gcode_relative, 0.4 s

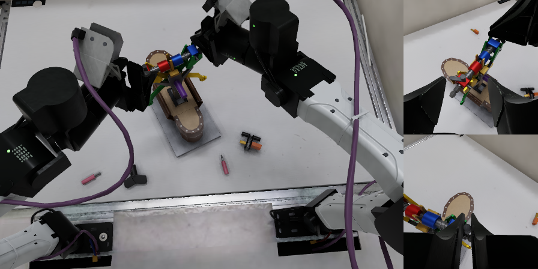R 369 -40 286, 68 70 -21, 72 -69 1, 9. L 280 75 322, 85 -49 -21, -50 -87 1, 60. Camera -30 -28 804, 33 -1 -94, -7 -100 -1

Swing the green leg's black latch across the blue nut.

T1 G91 G1 X-3.7 Y4.6 Z-0.6 A0.0 B0.0 C5.4 S7.1
T2 G91 G1 X0.0 Y0.0 Z0.0 A0.0 B0.0 C0.0 S60.4
